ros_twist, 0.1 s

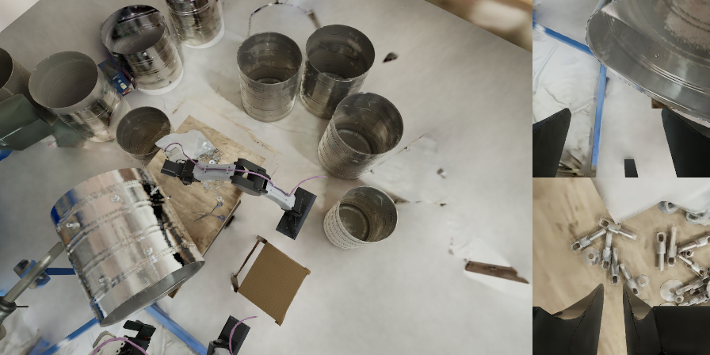R 494 -211 49, 48 -19 -85, -39 -92 -1, 18. L 275 352 305, 83 -2 -56, -2 -100 0, 87. Camera -9 -16 1324, 14 -27 -95, -88 -48 0

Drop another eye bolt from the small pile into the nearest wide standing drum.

right_twist: {linear: {x: -0.002, y: 0.012, z: -0.023}, angular: {x: -0.01, y: 0.05, z: 0.00}}
right_gripper: {position: 0.018}
left_twist: {linear: {x: 0.000, y: 0.000, z: 0.000}, angular: {x: 0.00, y: 0.00, z: 0.00}}
left_gripper: {position: 0.087}
